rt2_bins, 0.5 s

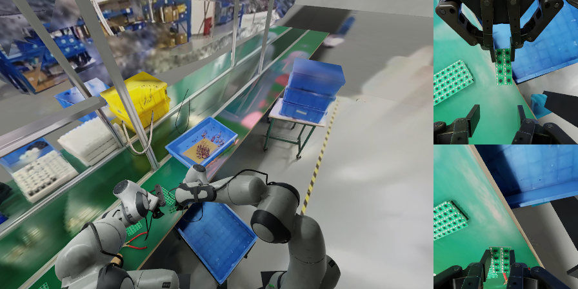R 393 263 295, -20 42 -89, -88 -47 -2, 28. L 360 349 332, 9 -25 -96, -92 -40 2, 54. Camera -50 46 1326, 68 -2 -73, -3 -100 1

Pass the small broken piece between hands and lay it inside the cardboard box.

0 131 135 130 128 129 125 220 128 128 128 129 127 129 99
